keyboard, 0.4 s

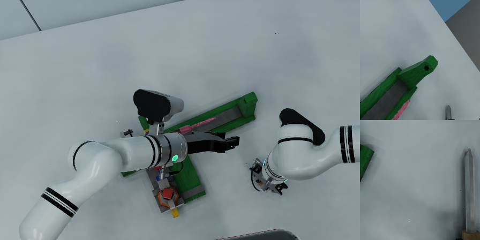R 197 1047 145, 1 100 -3, 75 -3 -66, 18. L 98 913 217, 73 64 25, 68 -62 -40, 32. Camera 1063, 0 96 27, 100 0 0

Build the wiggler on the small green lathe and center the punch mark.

R> d1 r12 w1 q1 x18
